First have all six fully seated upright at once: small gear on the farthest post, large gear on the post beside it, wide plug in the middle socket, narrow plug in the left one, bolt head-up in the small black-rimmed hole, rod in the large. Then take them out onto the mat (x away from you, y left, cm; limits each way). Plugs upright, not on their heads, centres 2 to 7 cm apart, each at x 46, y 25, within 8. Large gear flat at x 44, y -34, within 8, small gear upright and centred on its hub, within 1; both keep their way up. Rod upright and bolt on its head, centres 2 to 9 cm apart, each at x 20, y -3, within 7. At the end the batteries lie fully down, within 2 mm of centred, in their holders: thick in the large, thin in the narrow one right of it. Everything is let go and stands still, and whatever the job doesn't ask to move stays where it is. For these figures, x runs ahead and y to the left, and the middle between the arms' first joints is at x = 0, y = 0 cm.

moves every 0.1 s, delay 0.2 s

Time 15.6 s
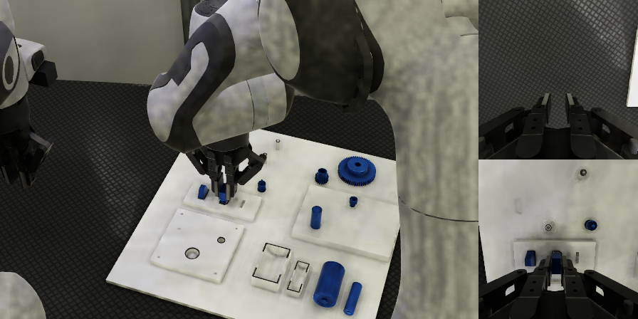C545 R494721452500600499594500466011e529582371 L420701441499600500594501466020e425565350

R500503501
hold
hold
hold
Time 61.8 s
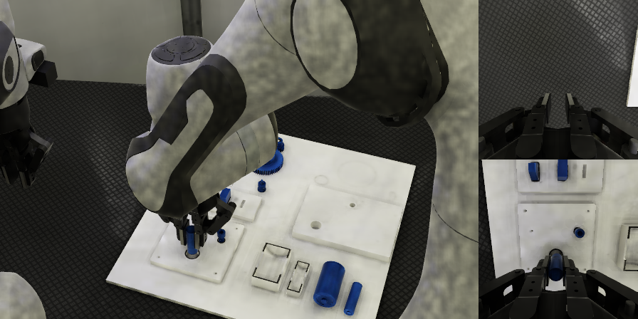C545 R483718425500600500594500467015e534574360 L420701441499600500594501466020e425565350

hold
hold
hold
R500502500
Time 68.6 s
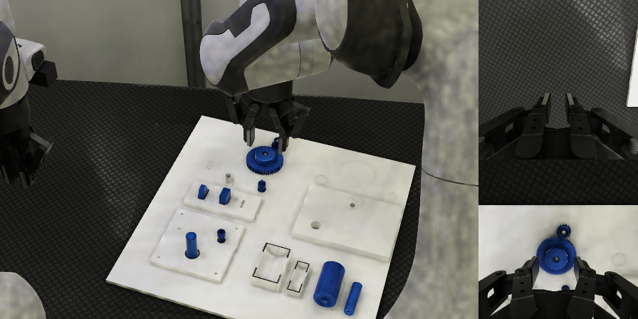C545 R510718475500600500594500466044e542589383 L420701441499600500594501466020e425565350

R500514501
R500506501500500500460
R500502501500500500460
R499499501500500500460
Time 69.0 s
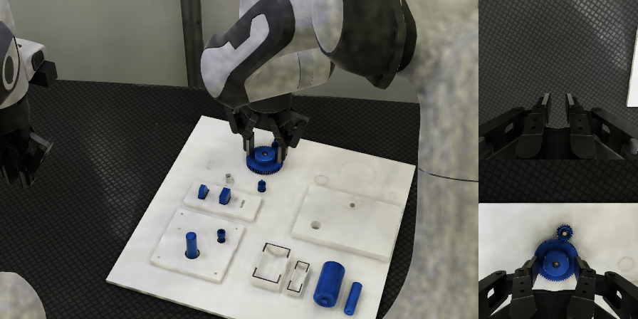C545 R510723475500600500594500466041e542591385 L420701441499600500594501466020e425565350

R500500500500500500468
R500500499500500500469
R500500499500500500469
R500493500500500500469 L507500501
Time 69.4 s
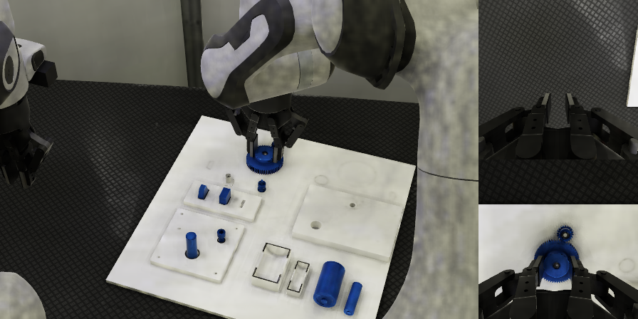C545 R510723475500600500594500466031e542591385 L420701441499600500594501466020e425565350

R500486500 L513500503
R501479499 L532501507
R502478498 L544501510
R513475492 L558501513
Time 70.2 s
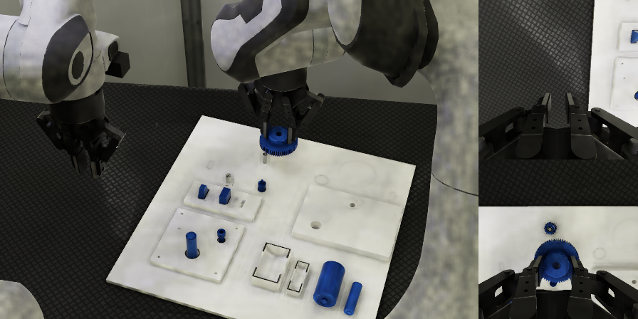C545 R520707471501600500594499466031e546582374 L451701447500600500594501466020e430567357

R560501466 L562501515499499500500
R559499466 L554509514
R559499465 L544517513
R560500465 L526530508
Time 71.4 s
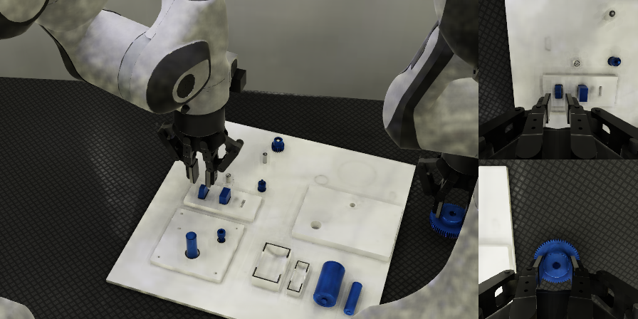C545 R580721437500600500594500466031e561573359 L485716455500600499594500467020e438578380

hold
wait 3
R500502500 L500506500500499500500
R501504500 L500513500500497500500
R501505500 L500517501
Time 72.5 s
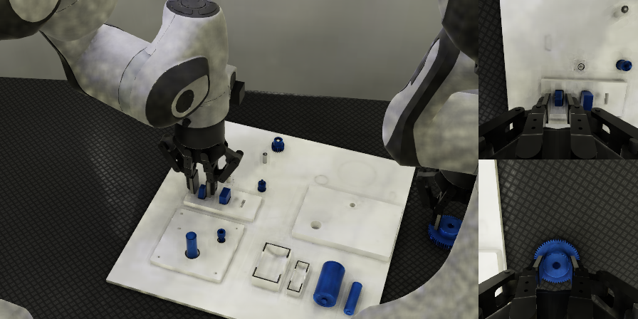C545 R580724437500600500594500466031e562575364 L485723455500600499595500469017e439580384

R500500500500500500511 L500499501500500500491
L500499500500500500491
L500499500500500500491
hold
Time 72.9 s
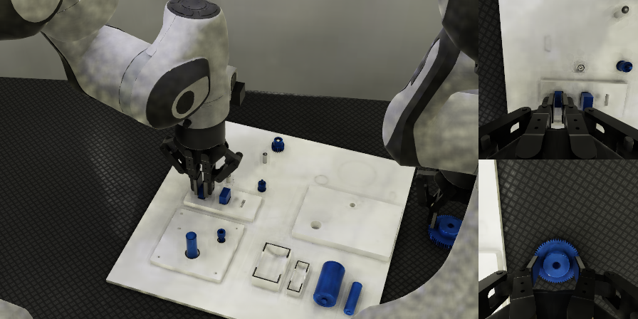C545 R580724437500600500594500466043e562575363 L485723455500600499595500469009e439580384

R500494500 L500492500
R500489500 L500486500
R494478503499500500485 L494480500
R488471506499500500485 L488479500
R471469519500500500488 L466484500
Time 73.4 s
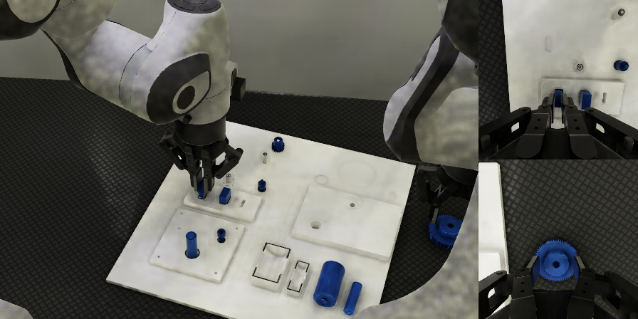C545 R580720438500600500594500466040e561574361 L485718455499600500595501469009e438579382

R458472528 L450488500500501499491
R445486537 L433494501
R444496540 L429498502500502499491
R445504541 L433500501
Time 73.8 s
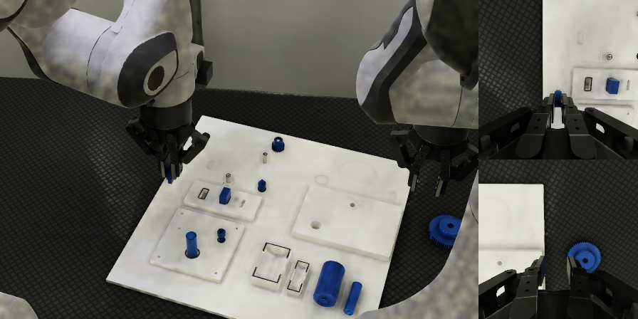C545 R563708449500600501594500467028e556572360 L465713457500600500595500469009e432574376

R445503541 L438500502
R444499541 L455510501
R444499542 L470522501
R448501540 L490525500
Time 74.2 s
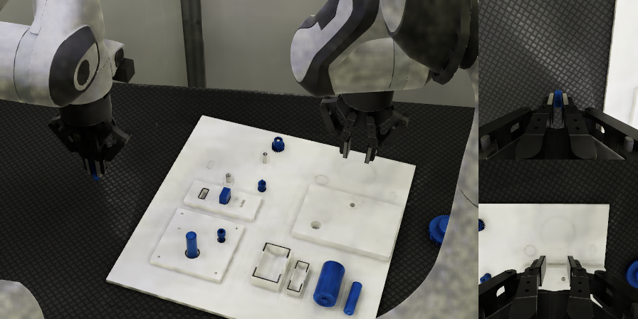C545 R539709466500600501594500467028e551579370 L439714458500600500595500468009e426573375

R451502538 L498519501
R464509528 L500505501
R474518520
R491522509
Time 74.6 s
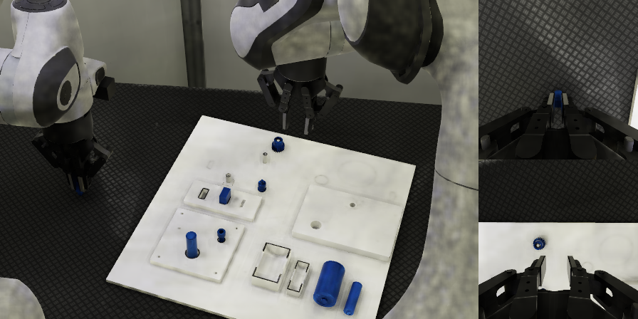C545 R519710481500600500594500466028e546587381 L436722458500600500594500467009e424576379

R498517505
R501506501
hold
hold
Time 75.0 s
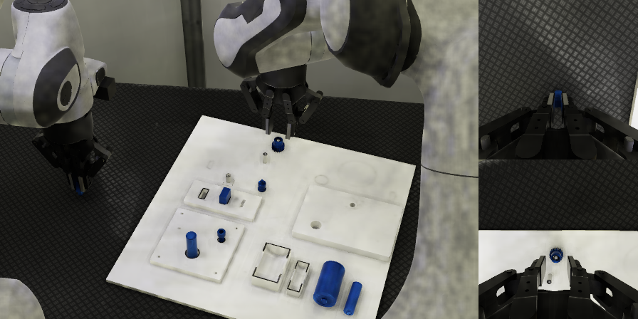C545 R516717483500600500594500466028e544593386 L436722458500600500594500467009e424576380

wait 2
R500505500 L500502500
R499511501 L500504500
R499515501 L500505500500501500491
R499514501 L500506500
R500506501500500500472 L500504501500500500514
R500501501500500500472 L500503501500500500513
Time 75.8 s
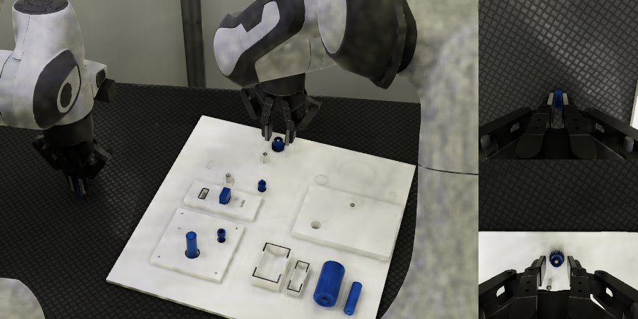C545 R516722483500600500594500466028e543595388 L436723457500600500594500466009e424576380

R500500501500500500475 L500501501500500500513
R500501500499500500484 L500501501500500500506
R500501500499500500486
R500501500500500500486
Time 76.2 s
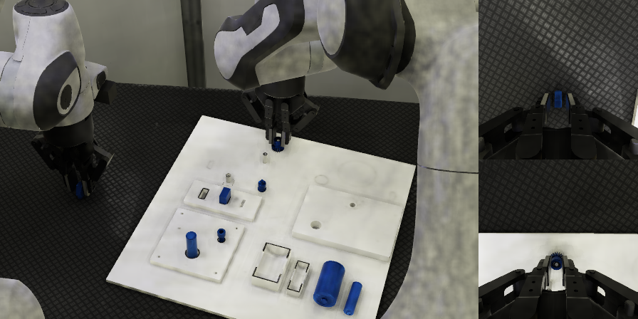C545 R516722484500600500594500466014e543595388 L436724457500600499594500466022e424577381

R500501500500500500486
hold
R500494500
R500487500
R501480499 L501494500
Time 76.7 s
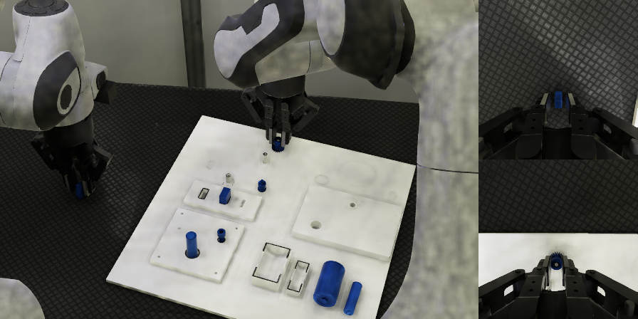C545 R516722484500600499594499466014e543595388 L436724458500600499594500466022e424576380

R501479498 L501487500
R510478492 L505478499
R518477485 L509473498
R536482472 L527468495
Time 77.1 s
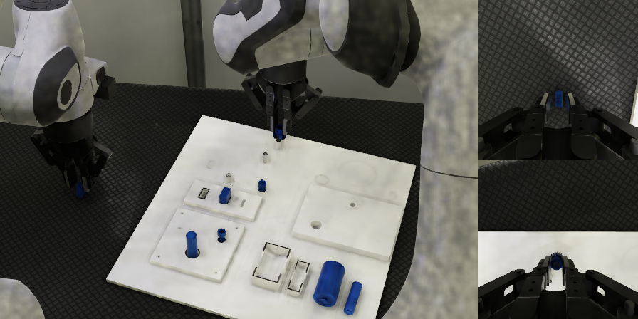C545 R517714483501600500594499466014e545590383 L436719458500600500594500466022e425575377

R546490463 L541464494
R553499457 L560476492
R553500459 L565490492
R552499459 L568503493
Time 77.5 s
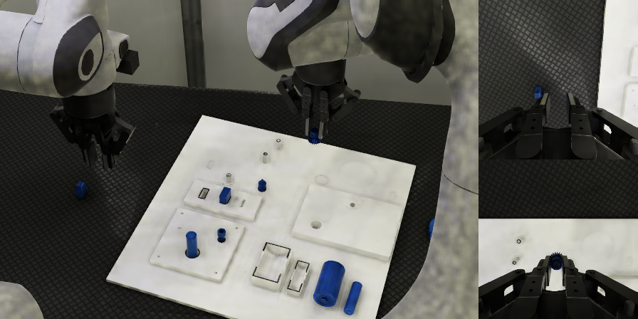C545 R536709470501600499594499466014e550581373 L452706456500600500594500466022e429571370

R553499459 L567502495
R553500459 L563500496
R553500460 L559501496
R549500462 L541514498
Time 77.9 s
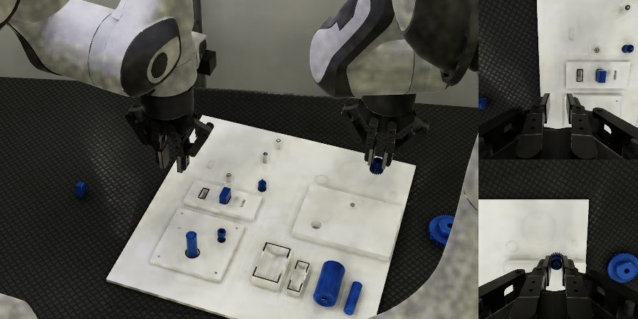C545 R559708453501600499594499466014e555573362 L481707453500600500594500466022e436573373

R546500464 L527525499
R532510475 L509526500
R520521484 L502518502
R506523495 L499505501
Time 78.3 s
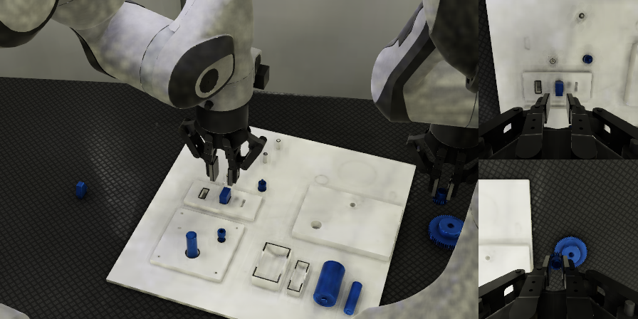C545 R578709438501600499594499466014e558570355 L494715452500600499594500466022e441577378

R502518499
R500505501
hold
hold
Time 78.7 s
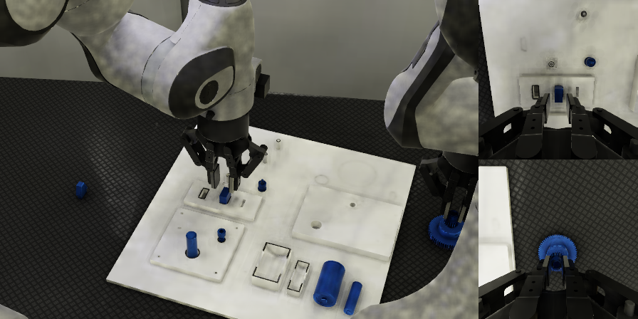C545 R580717437500600499594500466014e560572358 L494717452500600499594500466022e441578380

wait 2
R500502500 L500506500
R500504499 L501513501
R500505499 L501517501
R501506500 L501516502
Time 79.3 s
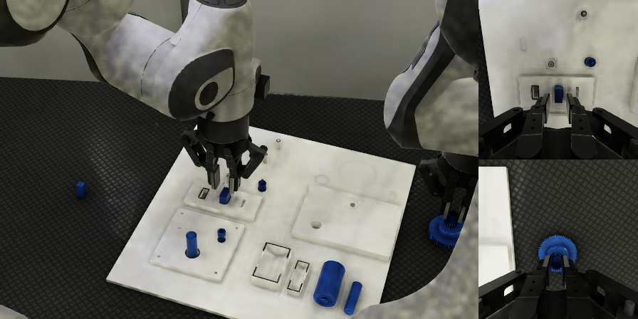C545 R580717437500600499594500466014e560572358 L494719452500600499594500466022e442579381

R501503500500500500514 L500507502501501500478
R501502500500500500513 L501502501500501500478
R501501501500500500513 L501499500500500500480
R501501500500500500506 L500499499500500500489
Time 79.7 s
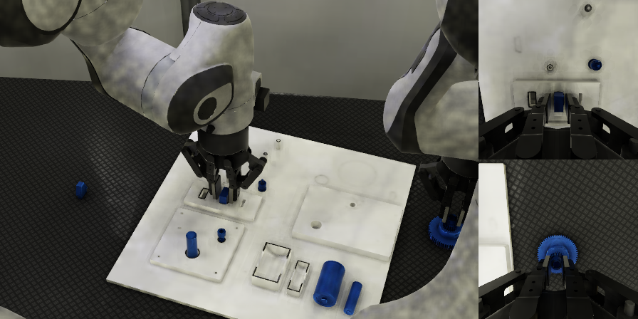C545 R580718437500600499594500466021e561573359 L494723452500600500594500466011e443581384

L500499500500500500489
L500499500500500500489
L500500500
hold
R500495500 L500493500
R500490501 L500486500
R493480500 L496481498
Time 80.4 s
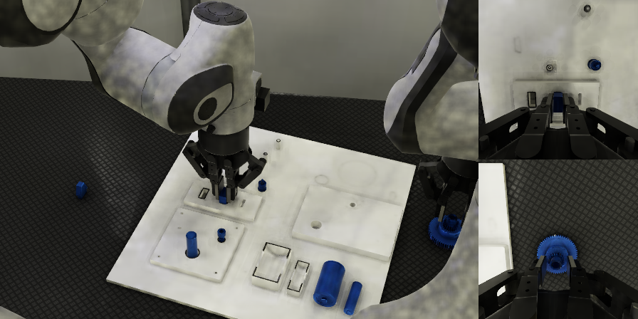C545 R580718437500600499594500466027e560572358 L494723452500600500594500466011e442581383

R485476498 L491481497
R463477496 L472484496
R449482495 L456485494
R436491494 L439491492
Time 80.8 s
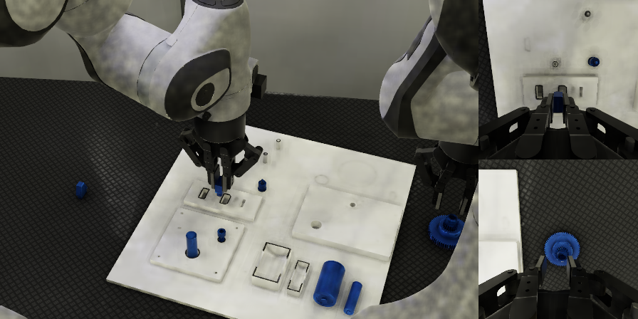C545 R574709437501600499594499466027e557569353 L490715452500600500594501466011e439577378

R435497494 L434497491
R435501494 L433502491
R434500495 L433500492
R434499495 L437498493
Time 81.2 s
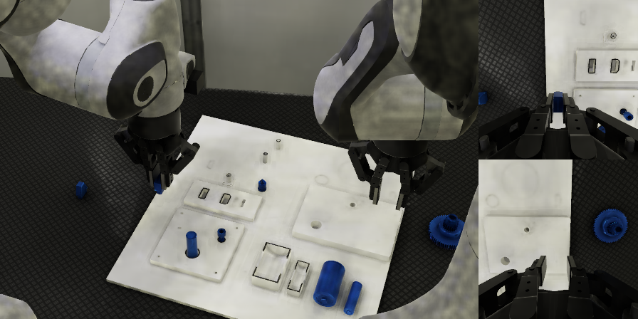C545 R547708435501600499594499467027e550567348 L462714449499600500594500466011e432571370

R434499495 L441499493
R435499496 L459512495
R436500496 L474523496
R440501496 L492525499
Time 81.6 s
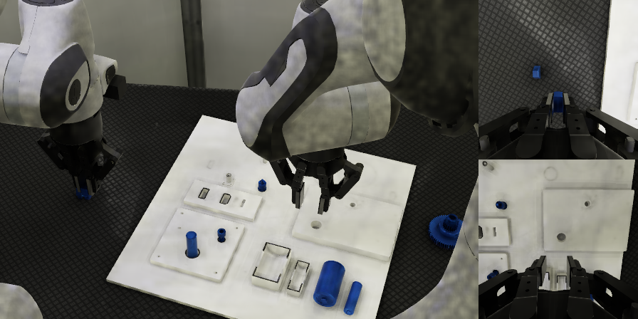C545 R518707433500600500594500467027e544568349 L437714447500600500594500466011e427570368

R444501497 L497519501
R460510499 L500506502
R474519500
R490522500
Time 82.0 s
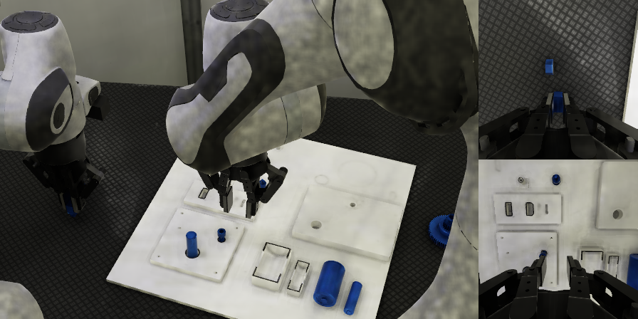C545 R495708431500600500594500467027e540570355 L435722446500600500594500466011e425572373

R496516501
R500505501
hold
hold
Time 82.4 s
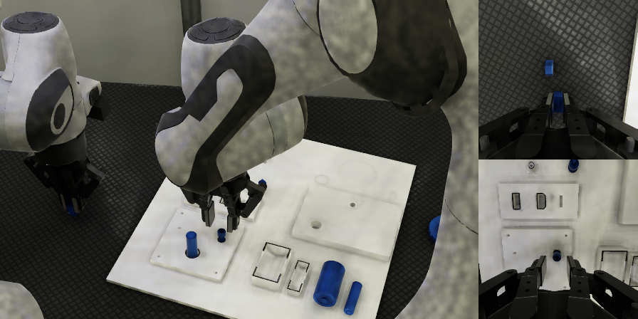C545 R493715431500600499594499466027e539573361 L435722447500600500594500466011e425572373

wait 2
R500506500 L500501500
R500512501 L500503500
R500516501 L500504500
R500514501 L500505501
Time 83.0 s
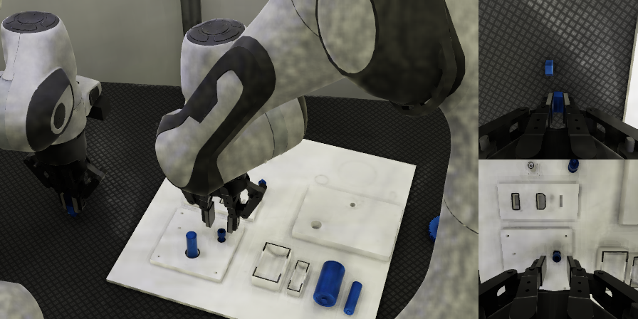C545 R493717431500600499594499466027e538574362 L435722446500600500594500466011e425572374

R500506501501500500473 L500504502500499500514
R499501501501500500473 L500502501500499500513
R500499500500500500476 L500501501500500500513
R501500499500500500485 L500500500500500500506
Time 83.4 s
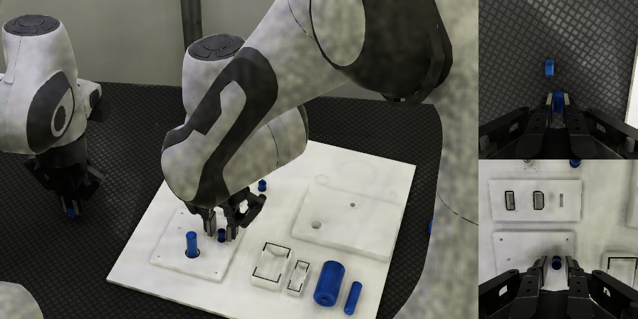C545 R493721432500600500594500466015e538576365 L435724447500600500594500467019e425573375

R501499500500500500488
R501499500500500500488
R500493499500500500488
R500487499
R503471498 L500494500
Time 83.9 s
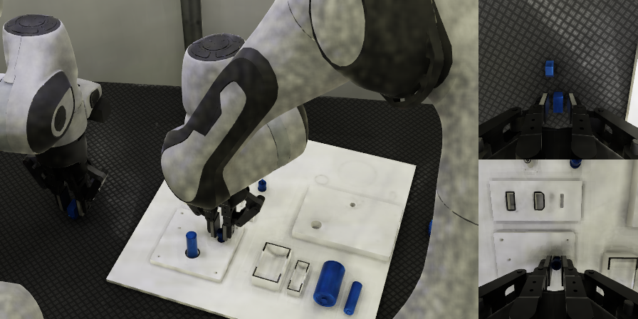C545 R493720432500600500594500466012e538575363 L435723447500600500594500467024e425573374

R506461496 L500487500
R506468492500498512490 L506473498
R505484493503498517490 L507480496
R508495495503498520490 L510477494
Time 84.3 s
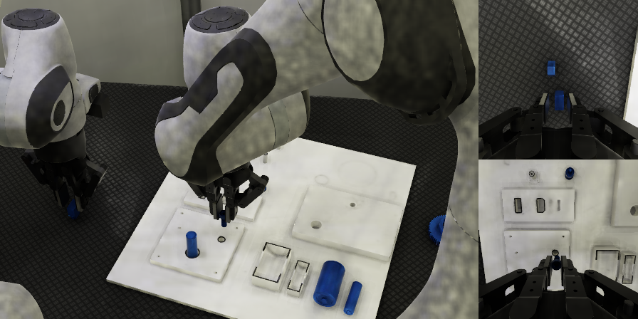C545 R493707431496600500594504467012e540570355 L435718447499600500594500467024e426571371

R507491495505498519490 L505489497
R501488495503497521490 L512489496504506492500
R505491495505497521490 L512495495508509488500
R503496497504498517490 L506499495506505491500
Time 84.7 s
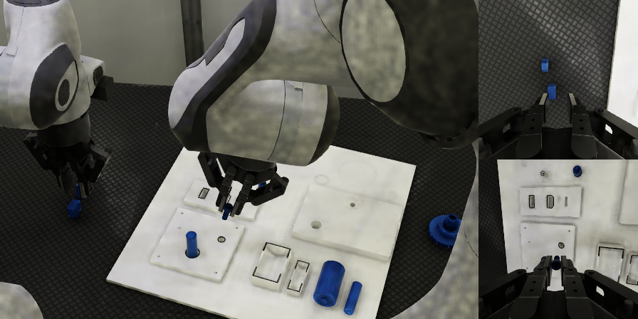C545 R496704430469595506590531471012e541567347 L439711446502600501593498463024e427568364

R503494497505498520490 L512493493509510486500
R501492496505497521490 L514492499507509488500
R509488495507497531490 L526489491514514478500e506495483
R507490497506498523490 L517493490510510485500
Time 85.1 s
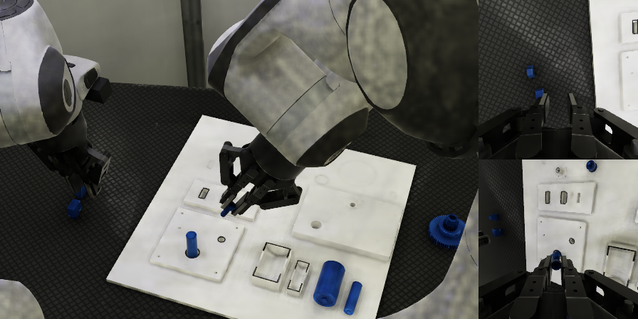C545 R497702428443582509579557476012e543567345 L444710445519598509587487453024e428567360

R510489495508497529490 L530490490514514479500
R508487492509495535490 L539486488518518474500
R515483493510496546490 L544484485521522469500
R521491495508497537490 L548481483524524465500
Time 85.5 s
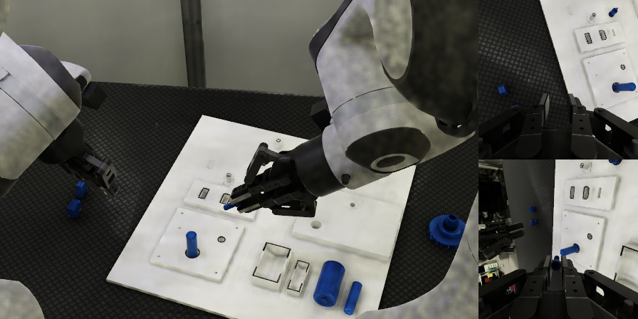C545 R499695426413547512546588488012e552570352 L454707440545588517573476436024e428566356

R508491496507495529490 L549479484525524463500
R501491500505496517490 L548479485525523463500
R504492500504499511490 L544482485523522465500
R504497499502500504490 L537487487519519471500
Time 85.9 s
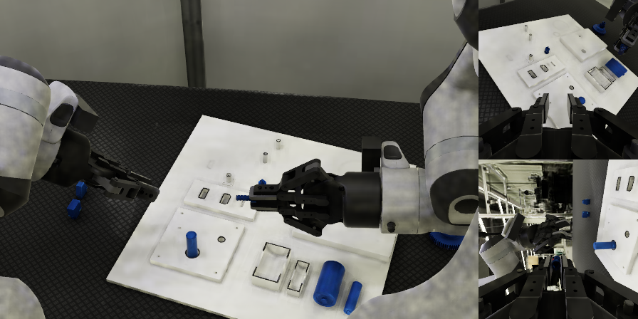C545 R505692424401504510503600498012e567579367 L473699433584552516533474410024e426568360

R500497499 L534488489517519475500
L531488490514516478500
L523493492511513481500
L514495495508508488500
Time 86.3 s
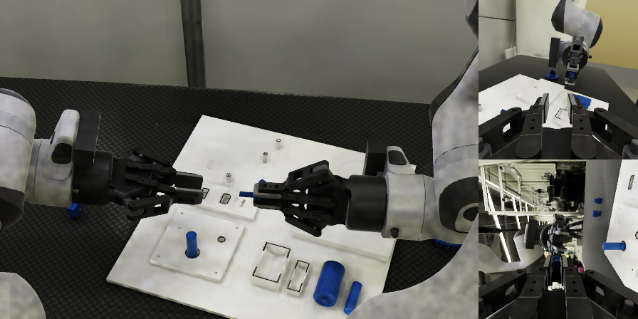C545 R506691423401500510500600499012e570581370 L488693427599512498499491400024e421575377

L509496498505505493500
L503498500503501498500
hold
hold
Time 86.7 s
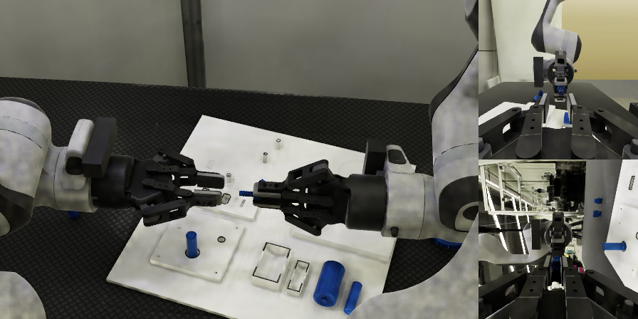C545 R506691423401500510500600499012e569581370 L493691425599500490490499401024e420580386

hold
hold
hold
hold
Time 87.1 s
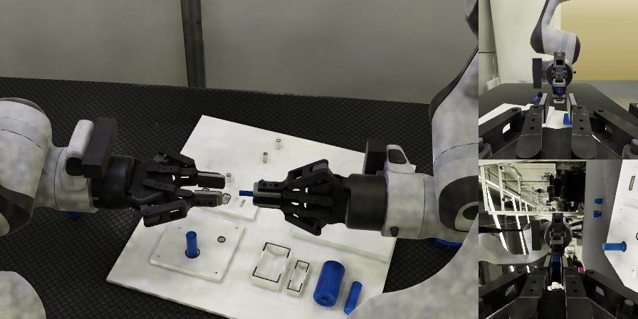C545 R506691423401500510500600499012e569581370 L493691425600500490490500400024e419580386

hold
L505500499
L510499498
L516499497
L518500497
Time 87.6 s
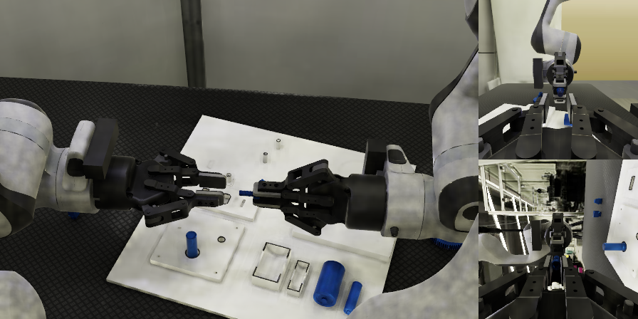C545 R506691423401500510500600500012e569581370 L494691425600500490490500400024e420580386

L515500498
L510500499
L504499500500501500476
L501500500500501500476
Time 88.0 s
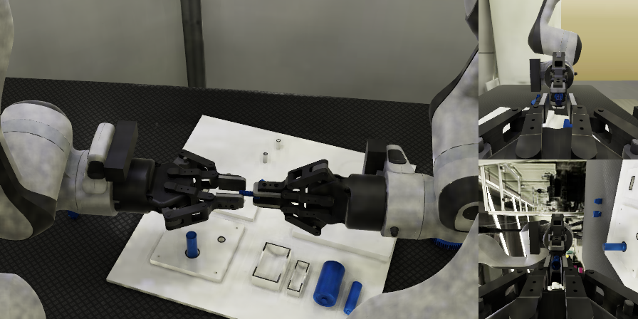C545 R506691423401500510500600500012e569581370 L500691424600500490490500400024e422580386

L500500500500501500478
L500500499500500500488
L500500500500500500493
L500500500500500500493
